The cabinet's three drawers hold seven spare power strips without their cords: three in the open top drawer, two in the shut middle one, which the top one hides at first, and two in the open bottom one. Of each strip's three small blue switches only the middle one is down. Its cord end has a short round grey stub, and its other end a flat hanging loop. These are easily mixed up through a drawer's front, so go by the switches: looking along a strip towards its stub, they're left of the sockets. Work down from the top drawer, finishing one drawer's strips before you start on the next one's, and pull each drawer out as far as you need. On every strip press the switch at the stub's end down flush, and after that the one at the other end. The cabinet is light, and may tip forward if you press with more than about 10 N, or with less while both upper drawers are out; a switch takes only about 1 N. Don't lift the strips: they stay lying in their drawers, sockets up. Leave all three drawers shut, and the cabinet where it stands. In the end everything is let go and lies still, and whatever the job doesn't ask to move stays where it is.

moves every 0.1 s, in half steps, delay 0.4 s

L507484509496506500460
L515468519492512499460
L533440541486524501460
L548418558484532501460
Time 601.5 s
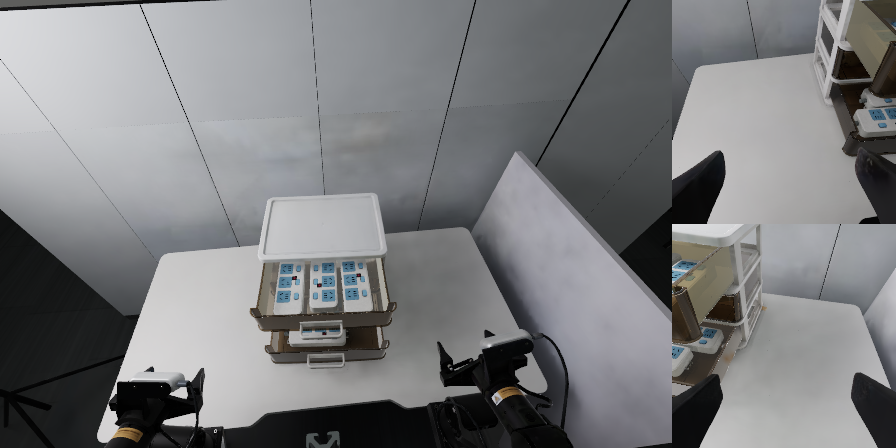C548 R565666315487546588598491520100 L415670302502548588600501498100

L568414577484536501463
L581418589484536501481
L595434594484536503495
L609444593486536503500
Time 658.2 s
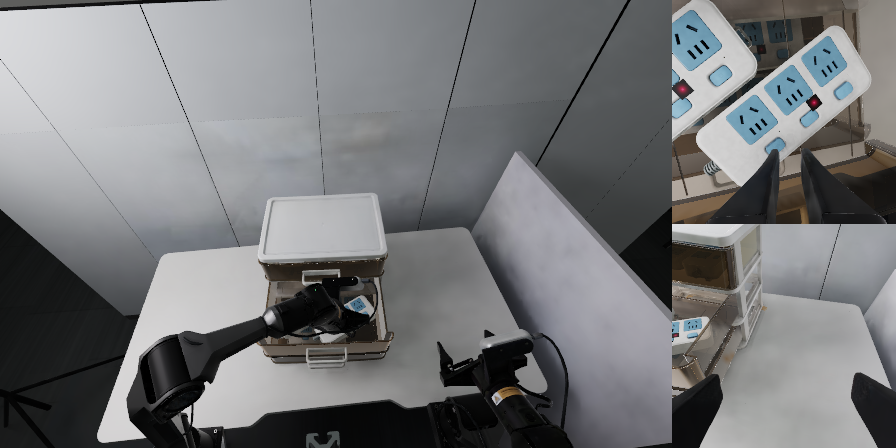C548 R565666315487546588598491520100 L500693334520595524598481493016

hold
L502516500498502504500
L502530498495502508500
L502534500495502508500
L502534500495502508500
L502528500496500506500
L502522500496500506500
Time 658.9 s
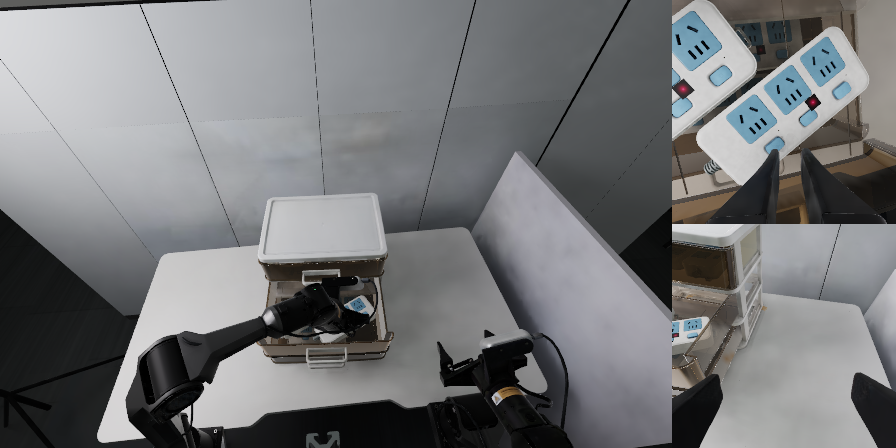C548 R565666315487546588598491520100 L500693334520595524598481493016

L502516500
L500512500
L498510500
L498510500
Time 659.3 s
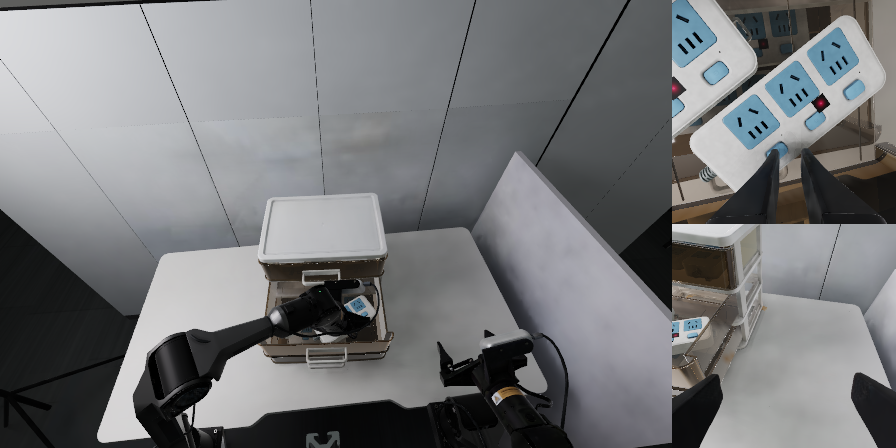C548 R565666315487546588598491520100 L500697334517596522598484494016

L498510500
L498510500
L496510498
L496508498
L496506498
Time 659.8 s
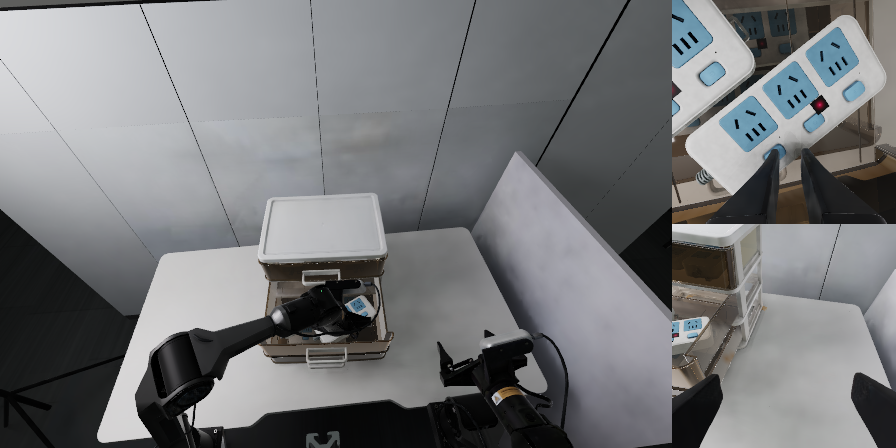C548 R565666315487546588598491520100 L501698334517596521598484494016

L496504498
L496504498
hold
hold
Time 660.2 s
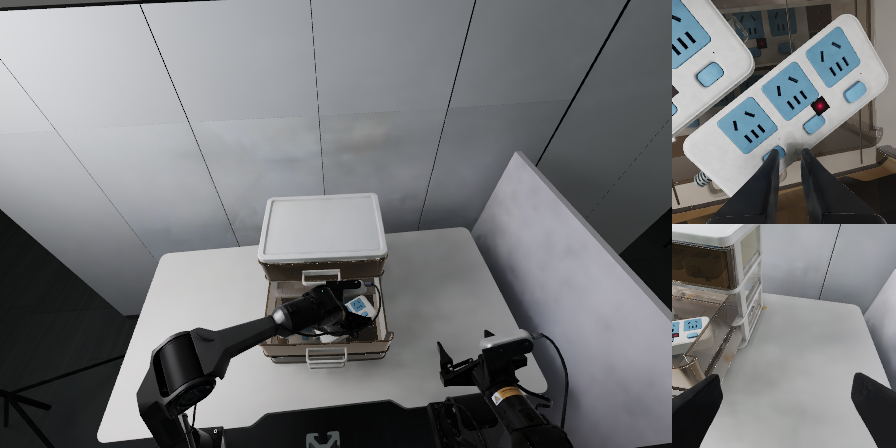C548 R565666315487546588598491520100 L501698334517596521599484494016

L498472500504500494500
L498440500509500487500
L500442500509500487500
L504456502509502489500
L525476514511504493500
L544484525515508493500
L579482546525512490500
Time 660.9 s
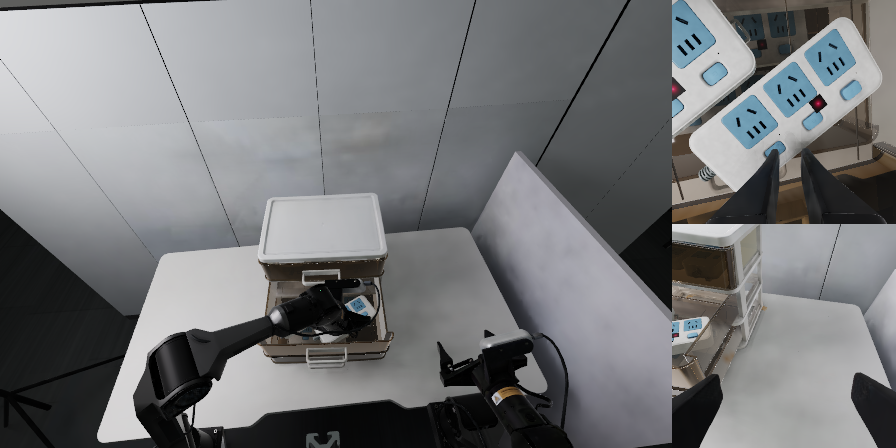C548 R565666315487546588598491520100 L500695334519596522598483493016

L602480562531516488500
L590492557529514490500
L567502543522512496500
L538500527514508497500
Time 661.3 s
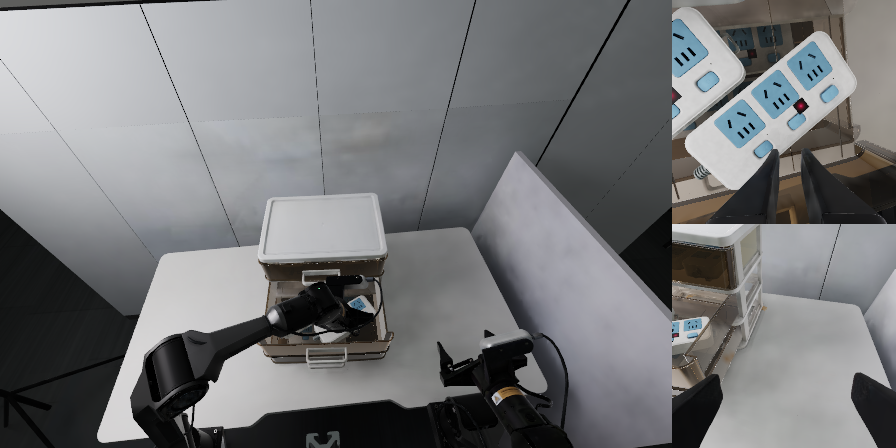C548 R565666315487546588598491520100 L504692336522594525598480491016

L521492516510504497500
L513484511508502495500
L513482509507502492500
L513482509507502492500
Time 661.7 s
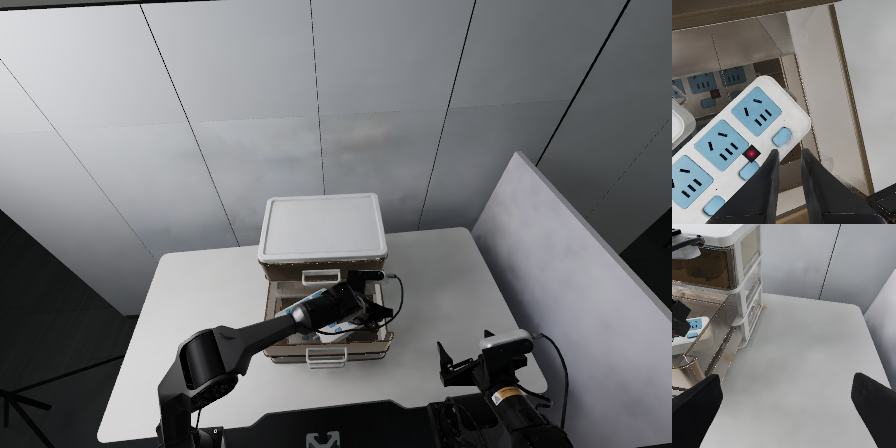C548 R565666315487546588598491520100 L516694343525591534596480482016

L513482509507502492500
L510484507504500494500
L506486504
L502492502
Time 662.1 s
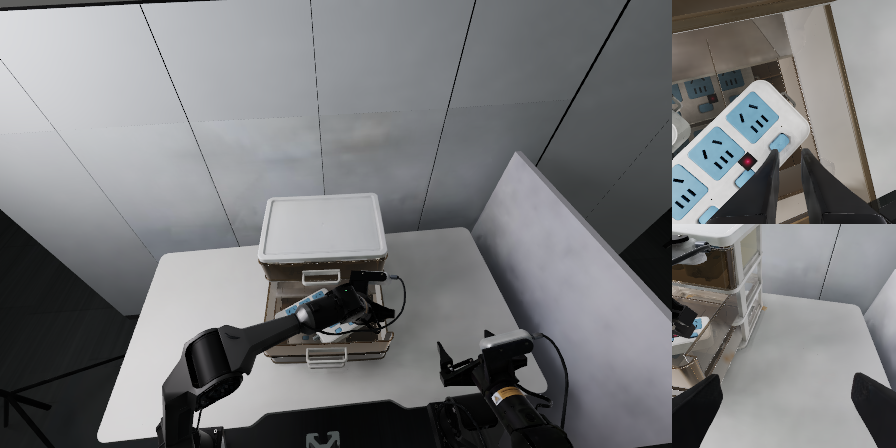C548 R565666315487546588598491520100 L517695344525590535596481481016

L500494500
L500496500
hold
hold
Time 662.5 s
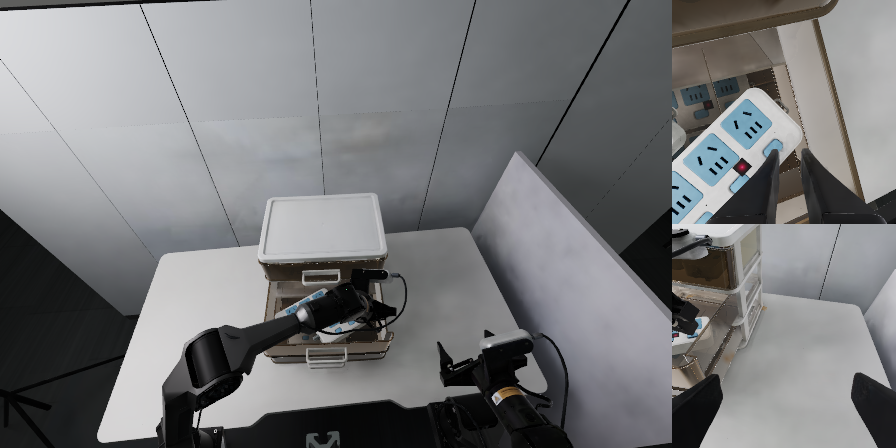C548 R565666315487546588598491520100 L518694345527589536596480480016

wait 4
L498514500500500504500
L498526502498500506500
L498532502498500506500
L498536502495500508500
L498532502496500506500
L498528502496500506500
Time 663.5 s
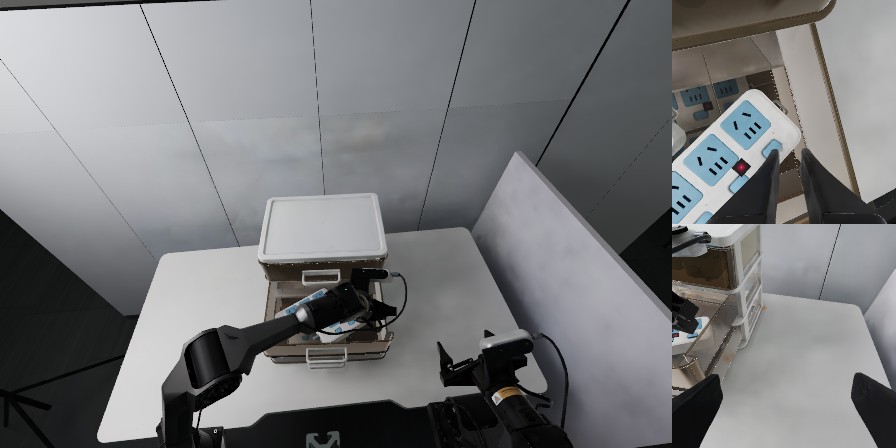C548 R565666315487546588598491520100 L518693345527589537596479480016

L498522502
L498518502
L496514502
L496512502
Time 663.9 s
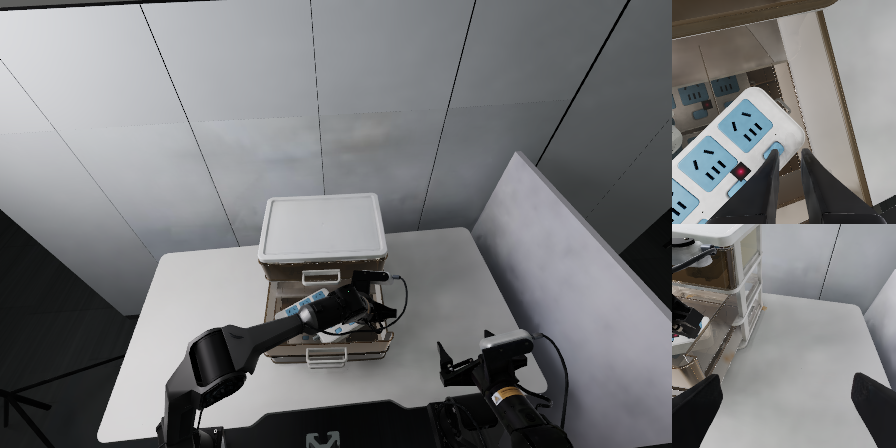C548 R565666315487546588598491520100 L518697345525590536596481480016

L498512502
L498512502
L498508500
L496508498
L498506498
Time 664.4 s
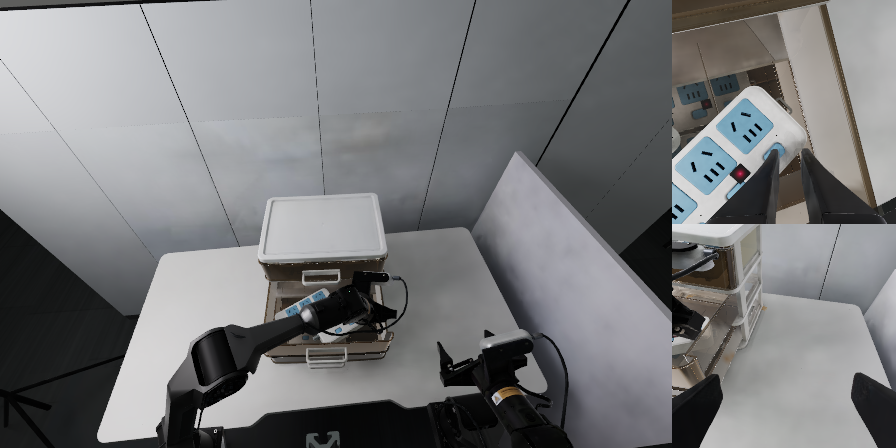C548 R565666315487546588598491520100 L518698345525590536596482480016

L498506498
L498504498
L498502498
hold
hold
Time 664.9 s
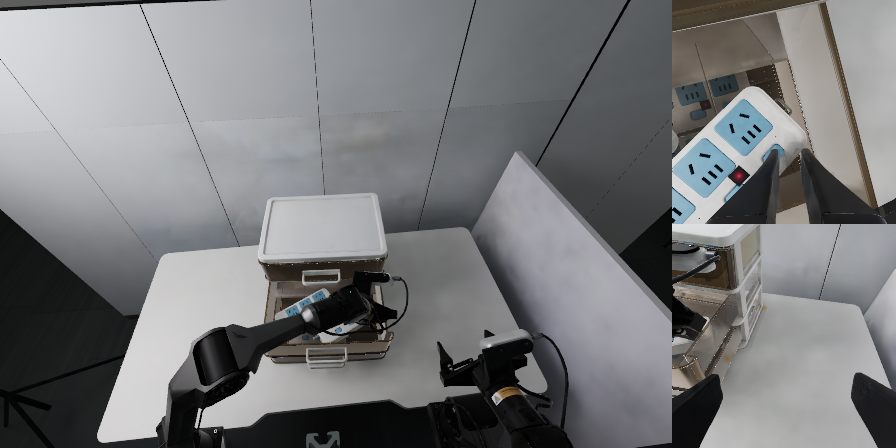C548 R565666315487546588598491520100 L518698345524590535596482479016

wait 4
L498470500504500494500
L498440500507500488500
L496436498507500488500
L496440498509500489500
L477458482506502494500
L458468469502502498500
L432456447504504498500
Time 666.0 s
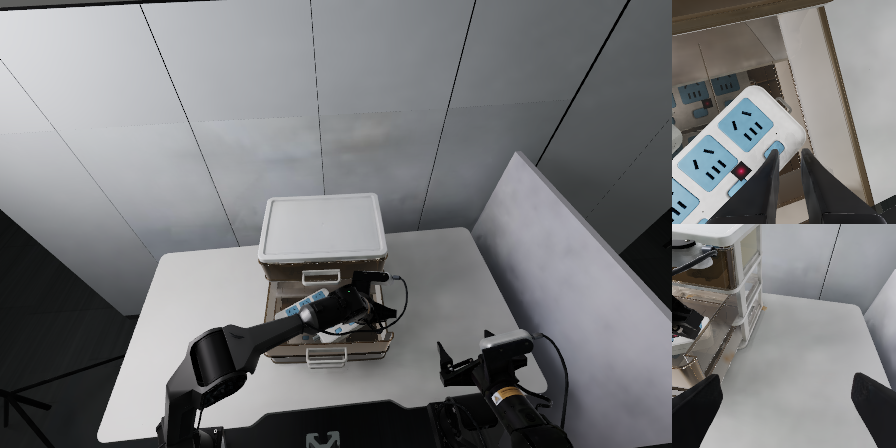C548 R565666315487546588598491520100 L518695344526590536596481480016

L413438427506506494500
L396440418510504495500
L388448419512504495500
L379470424517502493500
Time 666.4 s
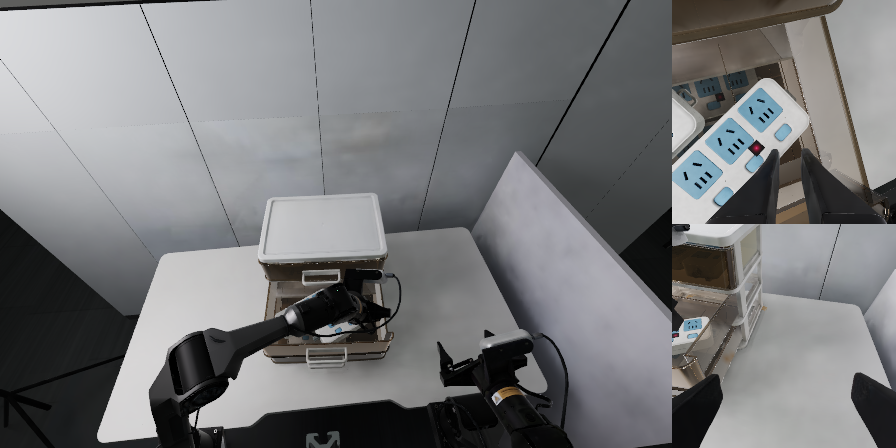C548 R565666315487546588598491520100 L512690341527589536596480480016

L375482428519504493500
L379492432519504489500
L383496437519506485500
L405522463515502493500
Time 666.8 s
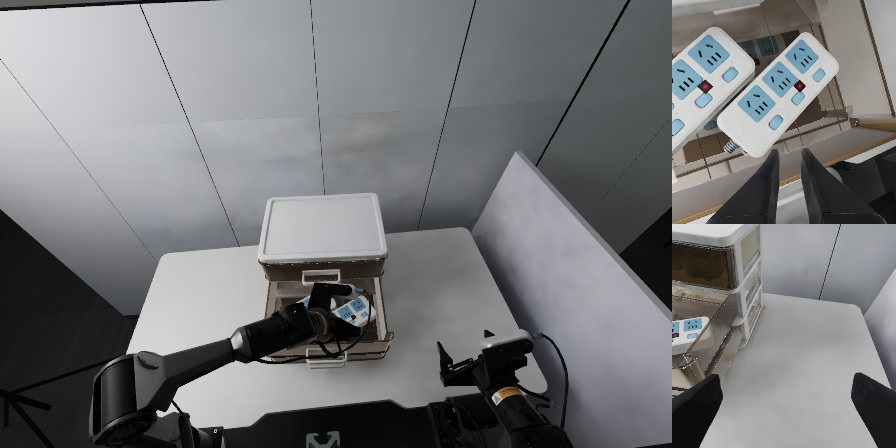C548 R565666315487546588598491520100 L494682326528588538595480478016

L423546484508498505500
L452554502503494512500
L469550512501494514500
L487528513502496506500
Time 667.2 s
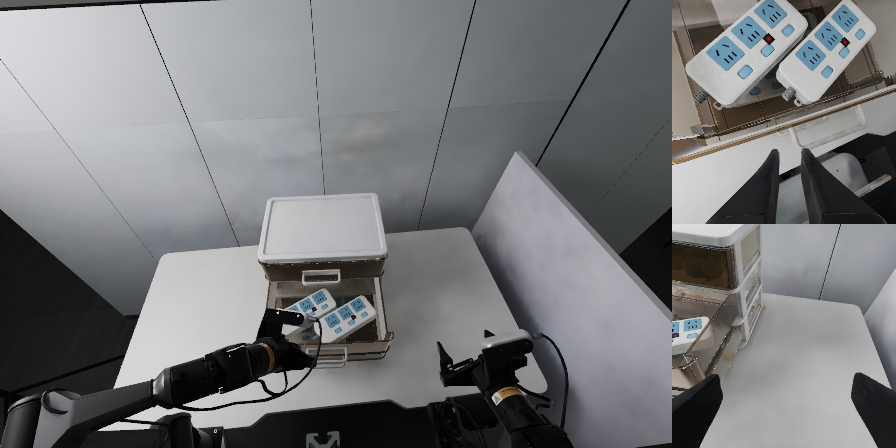C548 R565666315487546588598491520100 L471682314530585544595479475016

L497512512
L503502508
L506498506
L506498506
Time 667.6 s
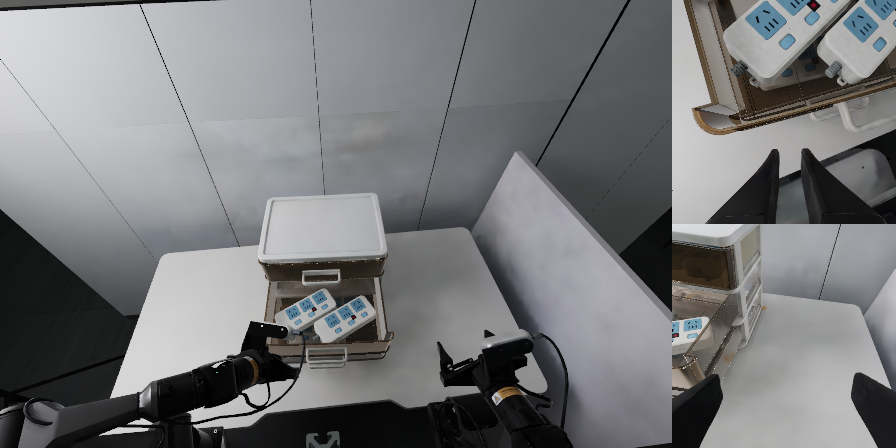C548 R565666315487546588598491520100 L462691313522587544597487478016

L506498506
L504500506
L502500504
hold
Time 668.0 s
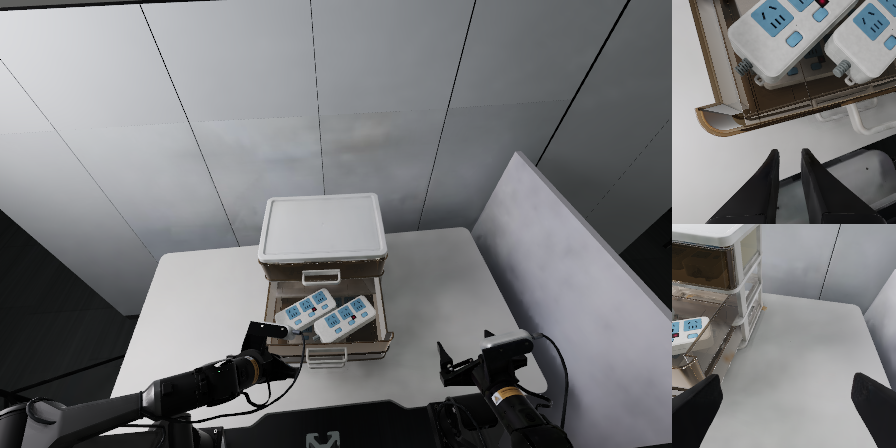C548 R565666315487546588598491520100 L461692313521587544597487479016

hold
hold
hold
L498500520502494504500
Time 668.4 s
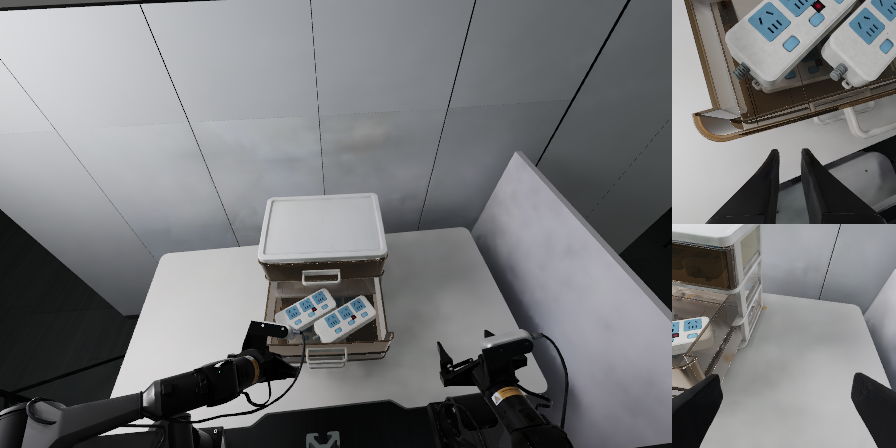C548 R565666315487546588598491520100 L462692314522586545597487478016

L497500538504490506500
L499496566517498513500
L503488587531508518500
L503484613544520529500
L504480635551526538500
L505478641551528540500
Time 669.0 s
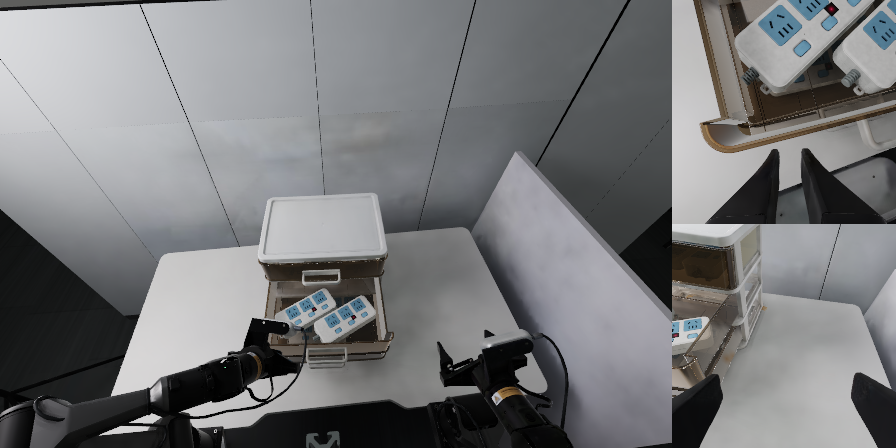C548 R565666315487546588598491520100 L460693317517587547598491481016

L505476639547530540500
L507476617536522529500
L506476601525514520500
L506478579517506511500
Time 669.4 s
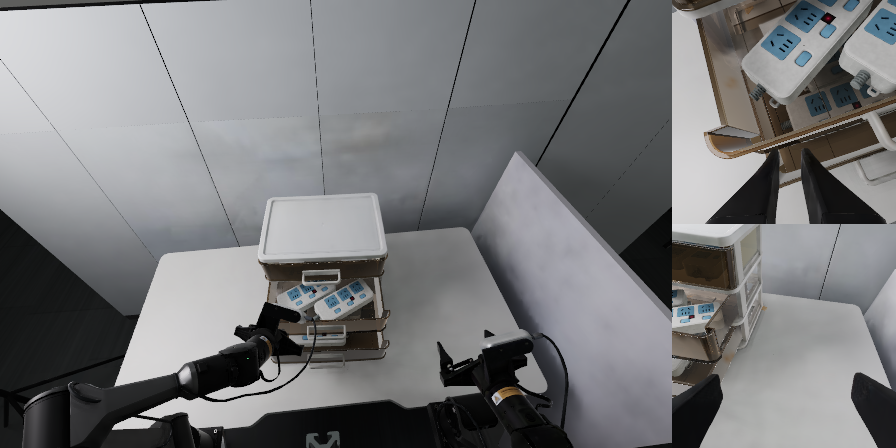C548 R565666315487546588598491520100 L459694335507578563595515472016

L505482565512502507500
L504484552508500503500
L505484544
L504484528
